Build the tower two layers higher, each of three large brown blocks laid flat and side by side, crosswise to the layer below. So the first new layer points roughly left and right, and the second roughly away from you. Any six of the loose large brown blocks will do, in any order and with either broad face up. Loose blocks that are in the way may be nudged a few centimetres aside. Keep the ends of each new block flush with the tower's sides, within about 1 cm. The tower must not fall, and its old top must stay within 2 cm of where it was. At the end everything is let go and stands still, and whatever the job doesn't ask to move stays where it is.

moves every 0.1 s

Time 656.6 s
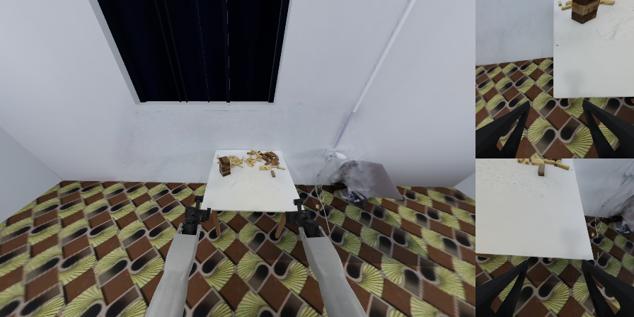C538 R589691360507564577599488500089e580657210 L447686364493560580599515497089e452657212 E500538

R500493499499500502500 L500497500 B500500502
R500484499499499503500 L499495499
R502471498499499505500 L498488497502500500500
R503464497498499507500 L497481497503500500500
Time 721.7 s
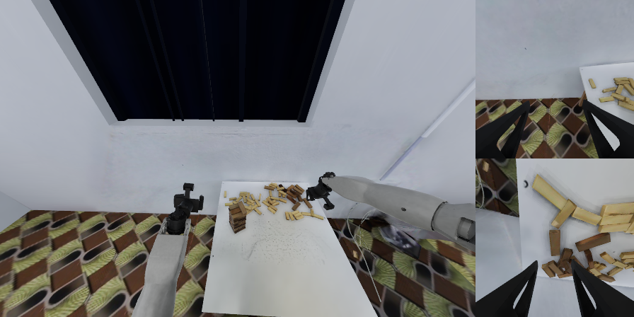C537 R613677376496598519402500478055e648580271 L439646359493546589599515500089e444655208 E500538

R498511500
R498510500e497510499
R498510500e497510499
R497513498
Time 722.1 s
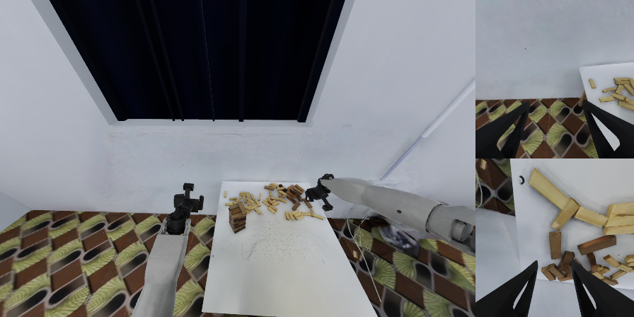C537 R613681376496598520402500478055e647583271 L439646359493546589599515500089e444655208 E500538

R498513497
R498507500
R498503500
R498500501
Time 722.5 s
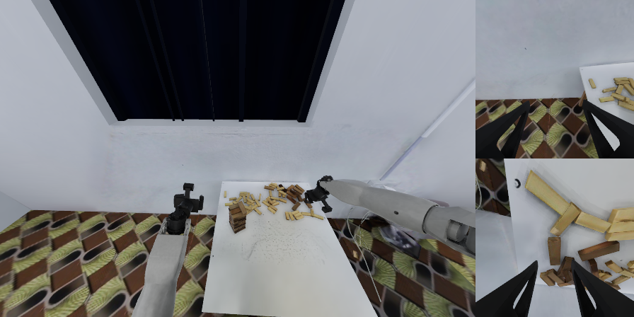C537 R613683375496598519402500478055e647584272 L439646359493546589599515500089e444655208 E500538

hold
R498503503501498500484
R498505505502497500484
R498508503501498500492
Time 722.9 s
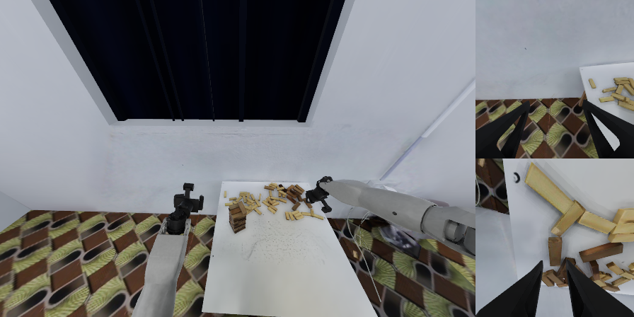C537 R613684376495598520403501476038e646584272 L439646359493546589599515500089e444655208 E500538

R498508502
R498510501
R499511500
R498512499
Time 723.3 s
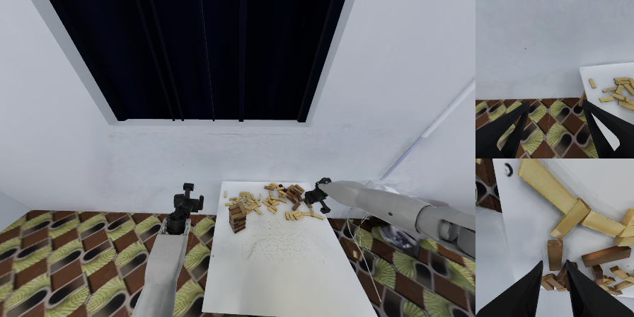C537 R613688377495598521403500476038e645586273 L439646359493546589599515500089e444655208 E500538

R498511499e496510499
R498507499500500500462e497508498
R498506497500500500462
R499503498500500500477
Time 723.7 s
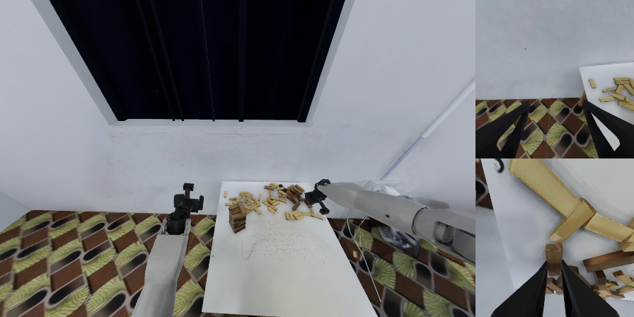C537 R612690377495598521403501476021e644588273 L439646359493546589599515500089e444655208 E500538

R499501499499500500479
R500501499499500500479
R499501499500500500479
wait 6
R504497499
R507492498499500499490
R507484499
R508478499
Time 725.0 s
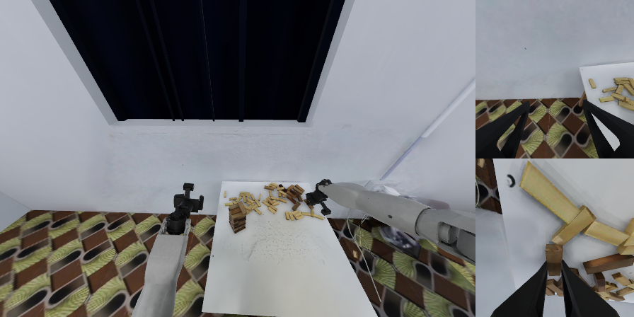C537 R614689375497598519403501475021e645587271 L439646359493546589599515500089e444655208 E500538

R504466503
R500458504
R479451501
R462451495501499501490
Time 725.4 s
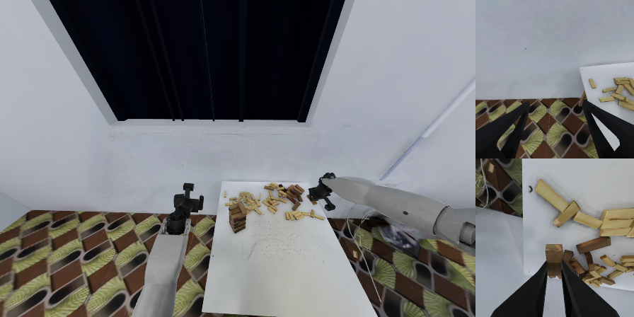C537 R611674374498598519403503477021e649582269 L439646359493546589599515500089e444655208 E500538

R444461487500497502490
R437466487501496501490
R435469487502497502490
R433473485501497502490
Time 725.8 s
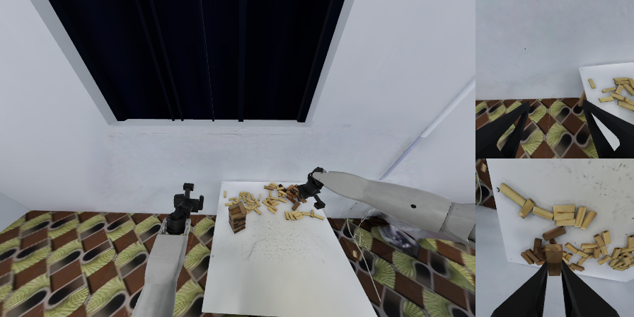C537 R588662367497598519403502474021e649578271 L439646359493546589599515500089e444655208 E500538

R434474485500497501490
R434473485501497501490
R432470487502497502490
R432470487501497502490
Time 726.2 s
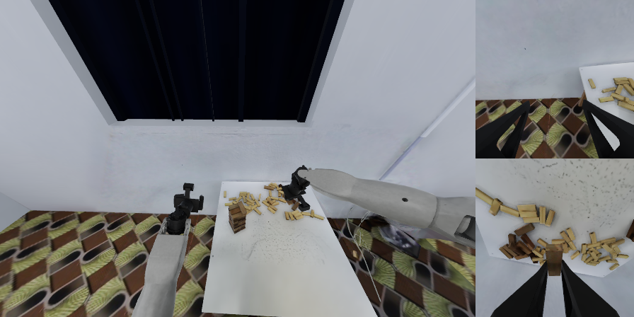C537 R564654360496598518404502472021e644578278 L439646359493546589599515500089e444655208 E500538

R433471487501497501490
R432471486502497501490
R431471485502496501490
R433473484501496501490
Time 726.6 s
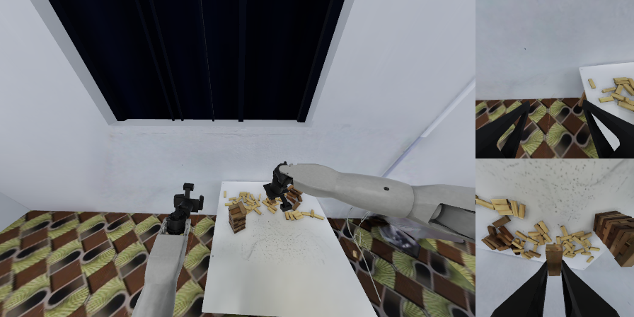C537 R538644354496598519405502470021e633577288 L439646359493546589599515500089e444655208 E500538

R432475484501497501490
R431477484501497501490
R431482483501497501490e455507526
R432487482501497501490e453512523
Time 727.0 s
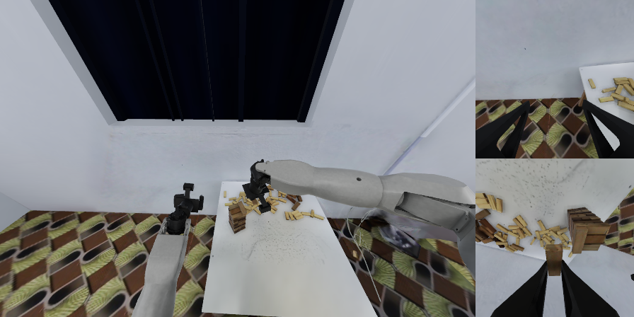C537 R513636348495598521405502467021e618577299 L439646359493546589599515500089e444655208 E500538

R442494483500497502490
R452501484499497501490
R467503491
R475503495
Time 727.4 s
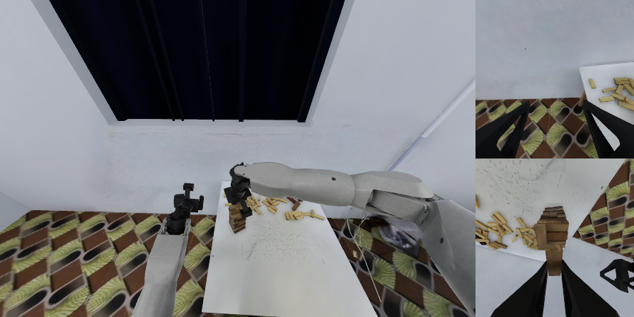C537 R495636342493598520407501464021e605580305 L439646359493546589599515500089e444655208 E500538

R483505496
R489507498
R495508500e496512497
R498508501e498513496
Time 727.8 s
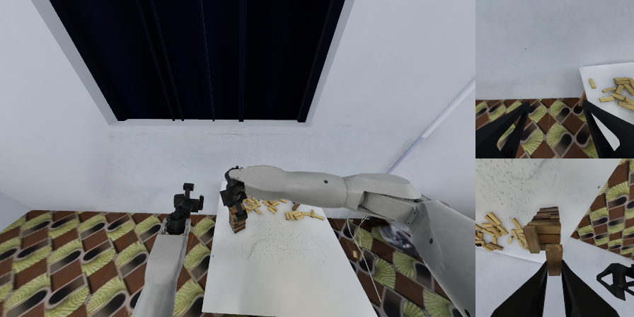C537 R492640341494598520406501465021e601583305 L439646359493546589599515500089e444655208 E500538

R499510500
R499508501
R499507502
R498507501
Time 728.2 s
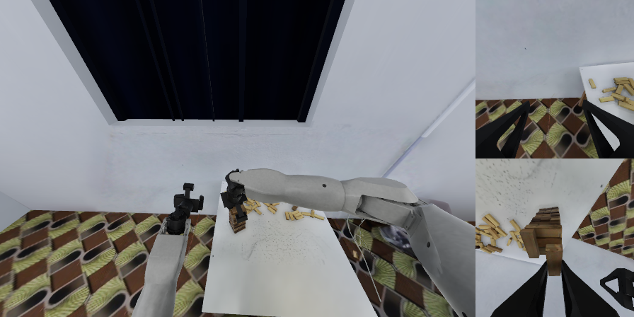C537 R493643342494598520406501465021e601586304 L439646359493546589599515500089e444655208 E500538

R498505500
R498501500
R498498502
R498497502
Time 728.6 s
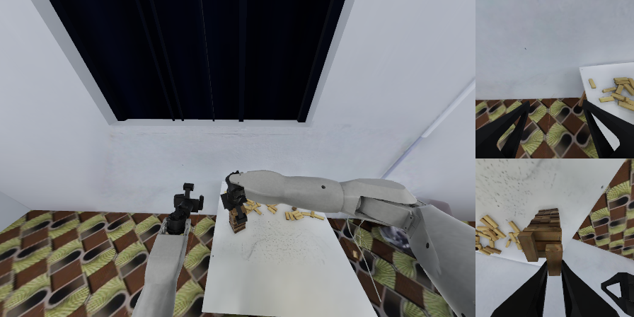C537 R493645341494598520406501465021e601587304 L439646359493546589599515500089e444655208 E500538

R499498501
R499498501
R499497502
R499498501
R499499501
R499499501
R499498501
R499498501
hold
R498502499
R498505498
R497507497500501501490
R498509496
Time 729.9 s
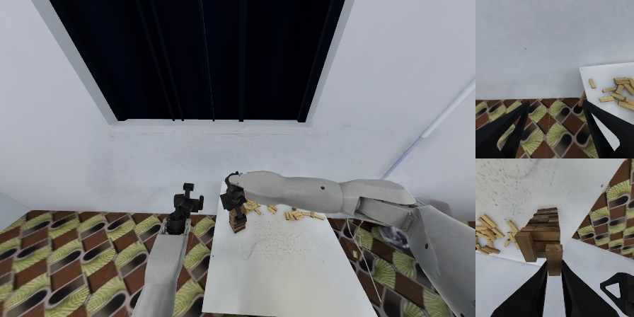C537 R492646341493598520406501465021e601588303 L439646359493546589599515500089e444655208 E500538

R499510497e498513495
R500510499e498514495
R500512498
R500511499
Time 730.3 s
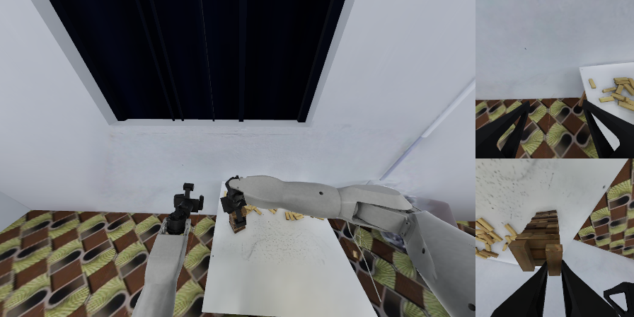C537 R492650340493598520406500466021e600592302 L439646359493546589599515500089e444655208 E500538

R499505500
hold
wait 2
R500502500
R500503500
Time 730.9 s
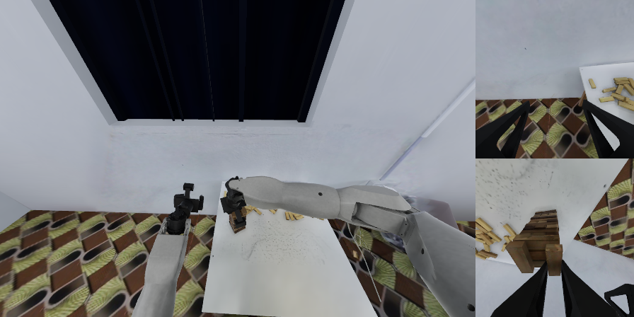C537 R492651341493598520406500466021e600592301 L439646359493546589599515500089e444655208 E500538

R500504500
R500504499
R500503499500501500522
R500501500500501500522
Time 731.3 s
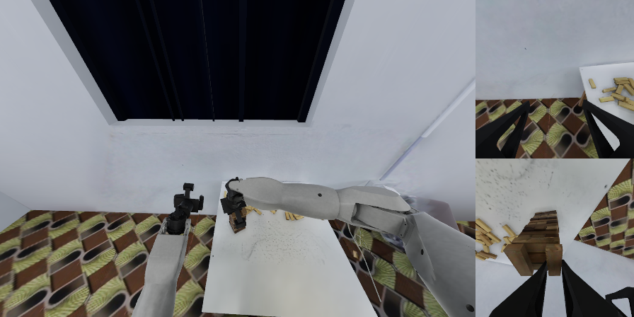C537 R492652340493598520406500466031e600593301 L439646359493546589599515500089e444655208 E500538

R500500500500500500519
hold
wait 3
R502496501
R503491502
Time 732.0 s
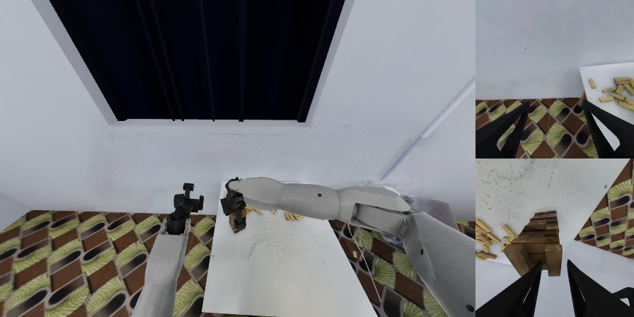C537 R492652340493598520406500466041e600593301 L439646359493546589599515500089e444655208 E500538

R503484502e502496501
R504479502e503493502
R506470504500501500500
R510466504499502499500
